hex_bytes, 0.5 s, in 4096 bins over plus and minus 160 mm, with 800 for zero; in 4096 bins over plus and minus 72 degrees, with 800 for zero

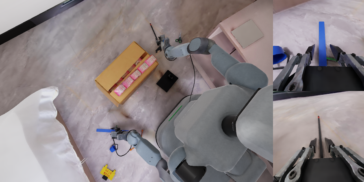R 207 1263 696, -29 59 76, 93 0 36, 30. L -228 1254 -202, -70 72 4, 5 0 100, 51. Camera 1285, 0 99 13, 100 0 0

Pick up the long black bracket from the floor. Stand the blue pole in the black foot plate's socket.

7928058017FD7CB7F9B487CE7FA8B380080080080C
